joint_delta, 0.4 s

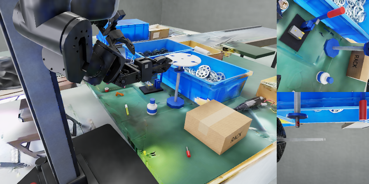R joints 35 -7 34 -96 85 35 -38, 293 -108 238, 100 -3 0, 0 0 100, 5. L joints 29 29 1 -118 -14 16 -61, 273 165 179, 23 -67 -71, -95 -32 0, 92. Camera -246 -626 523, 51 70 -50, 81 -59 0

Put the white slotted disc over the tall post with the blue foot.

R456491547549451541466495 L499501499501500500499500
